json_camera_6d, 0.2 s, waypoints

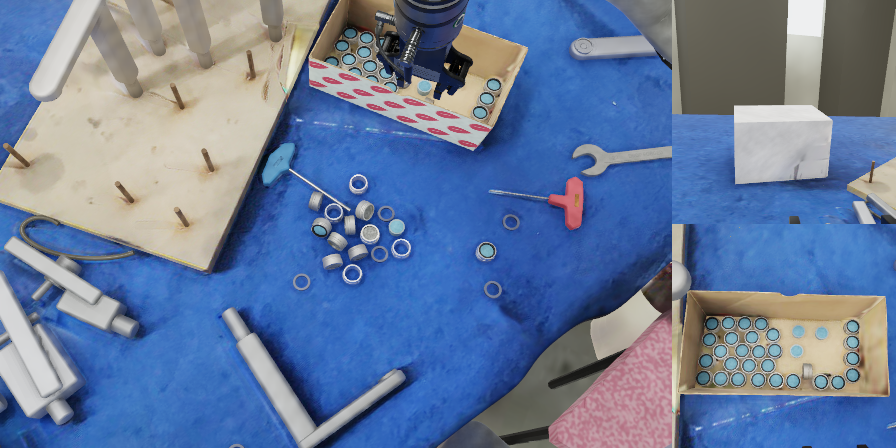R 90 -150 659, 9 15 99, 93 35 -14, 34. L -358 258 477, -48 -68 55, 86 -49 15, 63. Camera 742, 0 -37 -93
{"right": {"position": [0.090, -0.150, 0.659], "rotation": [0.364, -0.926, 0.104, 0.927, 0.349, -0.136], "gripper": 0.034}, "left": {"position": [-0.358, 0.258, 0.477], "rotation": [-0.170, -0.548, -0.819, 0.858, -0.491, 0.150], "gripper": 0.063}}

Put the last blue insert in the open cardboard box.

{"right": {"position": [0.083, -0.124, 0.639], "rotation": [0.366, -0.921, 0.134, 0.927, 0.348, -0.137], "gripper": 0.034}, "left": {"position": [-0.358, 0.258, 0.477], "rotation": [-0.170, -0.548, -0.819, 0.858, -0.491, 0.150], "gripper": 0.063}}
